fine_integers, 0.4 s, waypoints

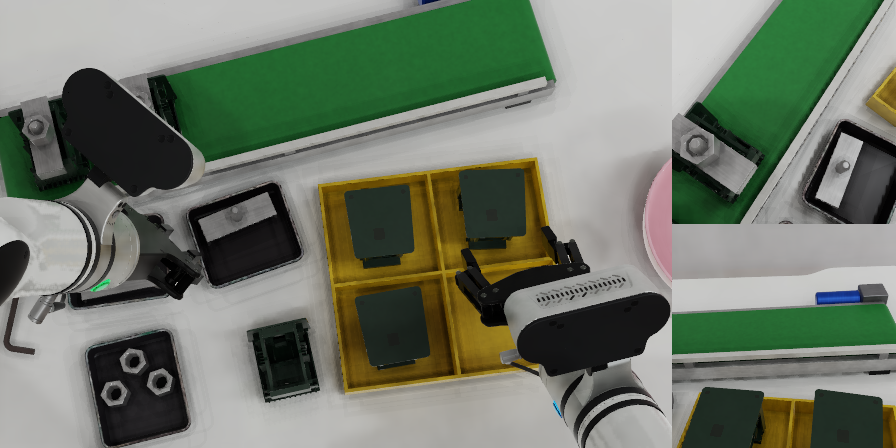R 320 -147 76, 72 3 -69, 5 -100 0, 61. L 383 119 93, 17 -24 -96, -82 -57 0, 24. Camera 166 35 950, 23 -5 -97, -22 -97 0
31964,-14684,7599,-28728,-732,-12312,6133,38298,11892,9276,26412,-13739,3937,2418

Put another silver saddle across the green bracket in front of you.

31362,-15364,5875,-27545,-211,-15011,6198,38929,10496,8971,26420,-13690,4061,2397
